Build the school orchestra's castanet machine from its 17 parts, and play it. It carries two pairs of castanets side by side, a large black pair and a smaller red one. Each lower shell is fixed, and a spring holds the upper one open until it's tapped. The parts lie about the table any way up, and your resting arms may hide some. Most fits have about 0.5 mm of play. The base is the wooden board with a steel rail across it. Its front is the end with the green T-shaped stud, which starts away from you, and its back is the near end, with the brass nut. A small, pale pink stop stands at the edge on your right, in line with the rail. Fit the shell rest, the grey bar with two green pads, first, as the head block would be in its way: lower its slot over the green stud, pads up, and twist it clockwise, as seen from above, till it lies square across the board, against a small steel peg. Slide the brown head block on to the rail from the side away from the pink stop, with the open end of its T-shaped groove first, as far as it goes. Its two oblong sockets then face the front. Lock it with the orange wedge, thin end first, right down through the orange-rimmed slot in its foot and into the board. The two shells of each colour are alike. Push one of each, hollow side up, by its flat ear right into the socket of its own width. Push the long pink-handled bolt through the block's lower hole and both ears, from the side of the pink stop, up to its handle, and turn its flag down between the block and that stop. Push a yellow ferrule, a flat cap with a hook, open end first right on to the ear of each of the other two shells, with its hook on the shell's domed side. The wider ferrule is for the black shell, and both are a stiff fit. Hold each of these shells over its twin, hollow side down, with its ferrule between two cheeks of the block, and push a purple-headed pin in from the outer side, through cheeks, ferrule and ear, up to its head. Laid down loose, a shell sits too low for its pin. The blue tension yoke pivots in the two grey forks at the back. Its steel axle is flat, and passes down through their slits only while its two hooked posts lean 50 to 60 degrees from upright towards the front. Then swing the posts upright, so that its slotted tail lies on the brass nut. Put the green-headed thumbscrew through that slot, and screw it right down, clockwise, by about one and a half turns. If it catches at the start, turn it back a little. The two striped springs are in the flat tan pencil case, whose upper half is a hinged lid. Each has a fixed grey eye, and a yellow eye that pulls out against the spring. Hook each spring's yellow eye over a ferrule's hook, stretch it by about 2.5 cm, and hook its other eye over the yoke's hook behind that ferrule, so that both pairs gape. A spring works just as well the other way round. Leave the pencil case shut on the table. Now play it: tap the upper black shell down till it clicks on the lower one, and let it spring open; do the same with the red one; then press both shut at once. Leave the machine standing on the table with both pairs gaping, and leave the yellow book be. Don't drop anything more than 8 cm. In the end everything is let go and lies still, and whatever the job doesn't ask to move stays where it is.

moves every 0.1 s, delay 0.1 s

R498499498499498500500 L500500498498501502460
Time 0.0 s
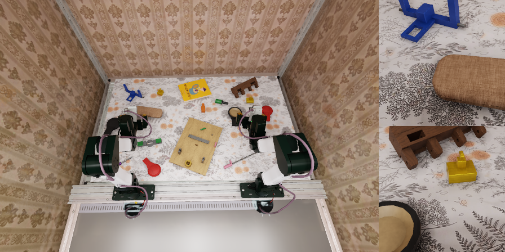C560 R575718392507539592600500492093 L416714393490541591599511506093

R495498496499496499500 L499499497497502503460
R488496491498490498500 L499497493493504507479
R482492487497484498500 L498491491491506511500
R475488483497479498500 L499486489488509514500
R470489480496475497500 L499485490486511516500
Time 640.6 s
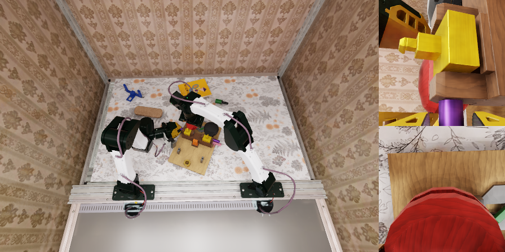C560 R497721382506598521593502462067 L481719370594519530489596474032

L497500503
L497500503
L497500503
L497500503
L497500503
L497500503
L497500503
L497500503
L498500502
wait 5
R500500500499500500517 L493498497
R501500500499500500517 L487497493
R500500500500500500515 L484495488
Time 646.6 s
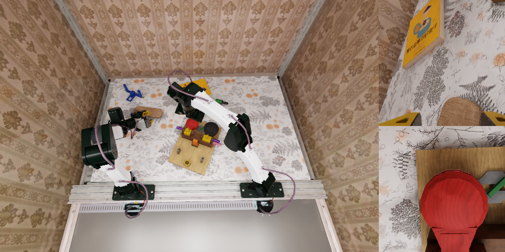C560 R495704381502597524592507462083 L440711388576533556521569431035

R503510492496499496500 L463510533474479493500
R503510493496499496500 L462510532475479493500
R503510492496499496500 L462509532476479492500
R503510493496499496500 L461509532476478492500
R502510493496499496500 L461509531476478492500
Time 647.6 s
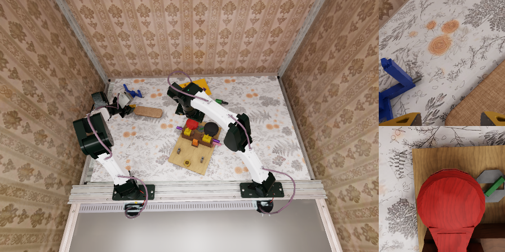C560 R495705380503597523592506462083 L412709412555550567564527428035

R502508494497499497500 L460510530479476491500
R502508494497499497500 L461511529479476491500
R502508494497499497500 L471512520484482493500
R502508494497499497500 L477516519486484494500
R502508494497499497500 L482518520487485495500
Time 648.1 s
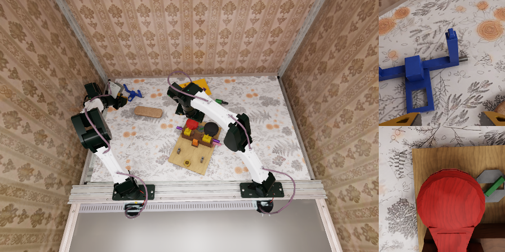C560 R495705380503597523592506462083 L400709422545558568581507441035

R502508494497500497500 L483517522489487497500
R502508495497500497500 L488517521492489499500
R502507496498500498500 L493517519494492500500
R502506497 L496516518496493500500
R502505497 L497515518497494501500
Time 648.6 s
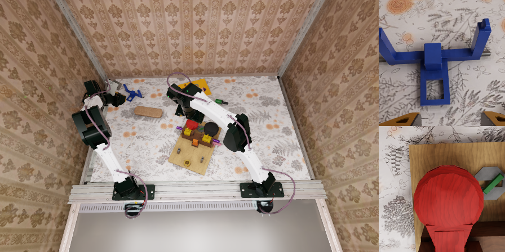C560 R495706379504598522593504462083 L395713427540562568587499450035

R501503498 L499513518498495501500
L499509518499496502500
L499509518500497503500
L499509518501497503500
L499510519501497503500
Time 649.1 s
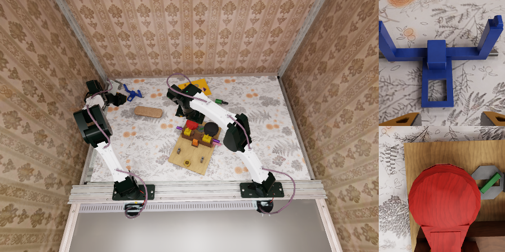C560 R495707379505598521593503462083 L395715429538564567588497452035

L499509518501497503500
L498506517502497503500
R500498501 L497504516502497503500
R499498501 L496503516502497503500
R499497502 L497503516502497503500
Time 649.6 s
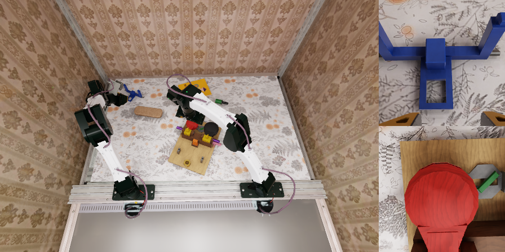C560 R496708378506598520593502462083 L396717430538565566588496453035

R499496502 L497503515502498503500
R498496502 L497504515502498503500
R498496502 L498504515502498503500
R498496502 L498505514502498502500
R498496502 L498505514502498502500
R498496502 L498505514502498502500
R498496502 L498505514502498502500
R498496502 L498505514502498502500
R498496502 L498504512502498502500
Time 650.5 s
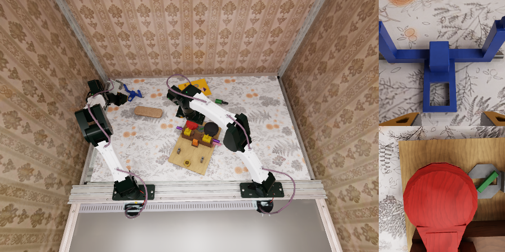C560 R496708378507598520593501462083 L395717431537564567588497453035

R498496502 L498501508
R498496502 L498498505
R498496502 L498497504
R498496502 L498498503
R498496502 L498498503
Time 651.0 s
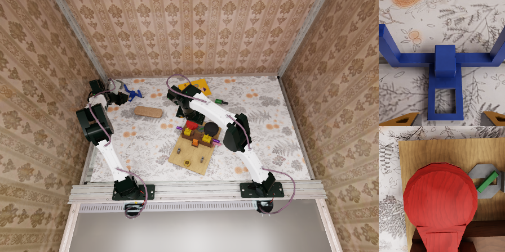C560 R496708378507598520593501462083 L395718433536564568589498454035

R499496502 L499498502
R499496502 L499499502
R499496502
R499496502
R499496501 L501502504
R499496501 L502505507
R499496501 L507512514500501501500
R499496501 L510518519
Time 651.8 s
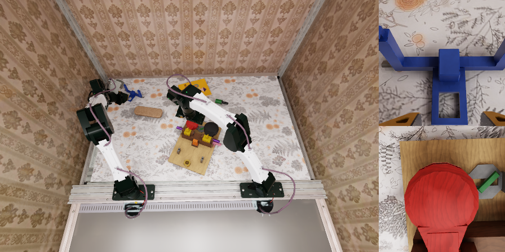C560 R496708378506598520592502462083 L395719435535564568589499454035

R499496501 L512521522
R499497501 L511521520
R499497501 L507515516
R499497501 L504511514
R500496501 L502507512
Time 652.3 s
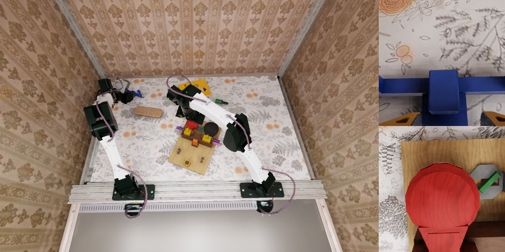C560 R495708379506598520592502462083 L400727442537565567588499453035

R500497501 L502506511
R500497501 L502505507
R500497501 L502505506
R500497501 L502505506
R500497500 L501505506
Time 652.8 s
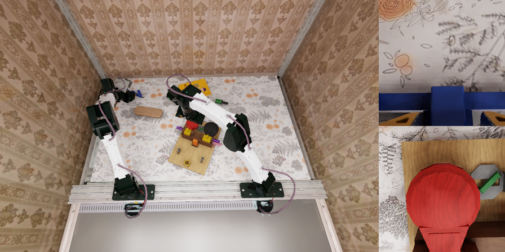C560 R495708379506598520592502462083 L401729445536564568588499453035

R500497500 L502506506
R500497500 L503506506
R500497500 L502505505
R500497500 L501504504
R500497500 L500503503
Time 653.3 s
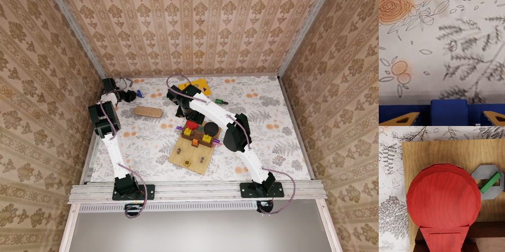C560 R495708379506598520592502462083 L403731447536564568588499453035

R500497500 L499502502
R500497500 L499502501
R500497500 L500502501
R500497500
R500497500
R500497500 L500502501
R500497500 L500502501
R500497500
R500497500
R500497500
R500497500
R500497500
R500497500
R500497500
R500497500 L500500500500501500465
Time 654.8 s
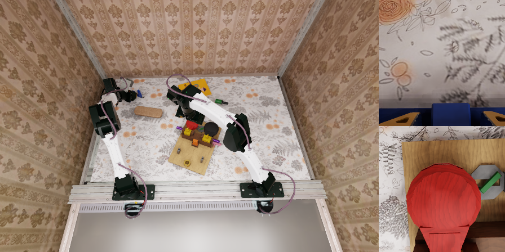C560 R495708379506598520592502462083 L403731448536564568589500454035

R500497500 L500500500500501500465
R500497500 L500500499500501500481
R500497500 L500500498500501499481
R500498500 L500500498500501499481
hold
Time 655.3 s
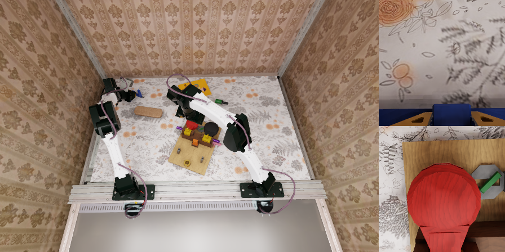C560 R495707379506598520592503462083 L402731448535564568589500454020

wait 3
R501500498500498500500 L500497498
R502499496501495500500 L501494498
R504499489503489501500 L504485496499501499490
R504499485504483502500 L505477494
R502499482506478503500 L513469484495502498490
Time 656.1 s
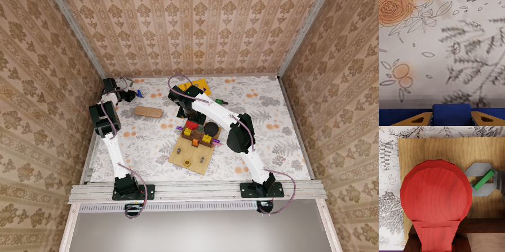C560 R498706376505598521594503465083 L402731448535564568589500454020

R498497485509475505500 L520462474492502497490
R495500492508480504500 L521461474492502497490
R493501494507481504500 L527460470492502496490
R493503495507482503500 L530462466492502496490
R498505490507481501500 L532466459489502495490
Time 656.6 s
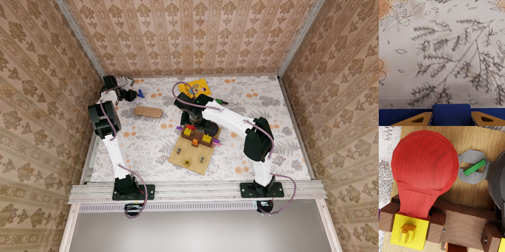C560 R501704368495596528599509488083 L408726442539569562588493452020

R497503493506484501500 L526470467491502496490
R495500494506484502500 L526470467491501497490
R496501494507484502500 L527472462490501497490
R499503490507482501500 L531472455488501497490
R498503492506485501500 L525473463491501498490
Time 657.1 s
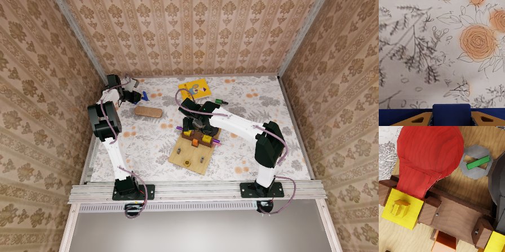C560 R502704363488594532599511506083 L418721432543574551586483452020

R496501493507485502500 L525473463491500499490
R496501493507484502500 L524475460489500500490
R498503489507482501500 L528477454487500500490
R496502492506485501500 L523478461490500501490
R495501492507485501500 L523479459489500501490
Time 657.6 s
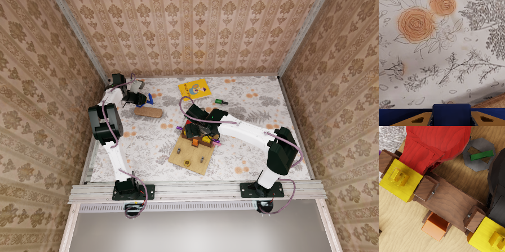C560 R505703358481592535597512523083 L428716422546578542584476451020

R496502492508484502500 L522480457488499502490
R498503488509483501500 L525480452487499502490
R497501492507486501500 L521481458489499502490
R495499493508485502500 L521481457489499503490
R495500493509484502500 L521483455488499503490
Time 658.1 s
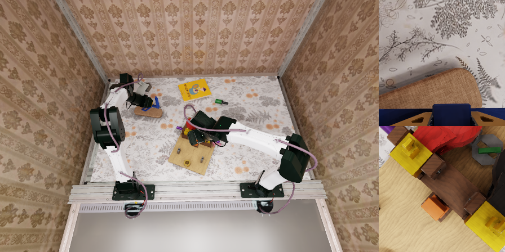C560 R506702352473589538592511539083 L438713412546583532583471453020

R498502489509483501500 L524484449487499504490
R495501492508486501500 L519484456489499504490
R494500493508486502500 L519484455489499504490
R495501491509485502500 L518485454489498505490
R497501488510483501500 L521485448487498506490
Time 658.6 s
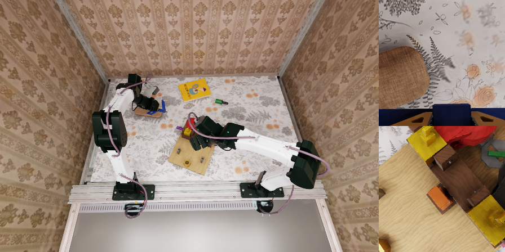C560 R508701348466585540584509553083 L448710402544587522583469455020

R495499491509486501500 L516486455489499506490
R494498492509486502500 L515486454490498506490
R495500491510485502500 L514488453489498507490
R497501488510484501500 L518487448488498508490
R495500491509486501500 L514487455490499507490
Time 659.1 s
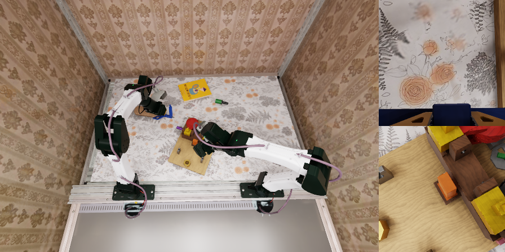C560 R510700342459581542575504566083 L459707391541591513584468457020

R494498492510486502500 L512488454491498508490
R495500491510486502500 L511489453491497509490
R496500487511484502500 L514488448490497511490
R494498491510487502500 L510489454491498509490
R494497491510487502500 L508490454491497510490
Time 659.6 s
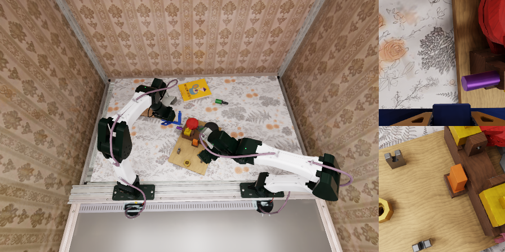C560 R512699336451576542563498577083 L471705379535594504585470457020

R495498490511487502500 L507489455492497511490
R497499487512486502500 L510487452492497512490
R496499491511488502500 L507486458494498510490
R495497493512489502500 L506484460495497510490
R496497492513488502500 L506483461497497511490
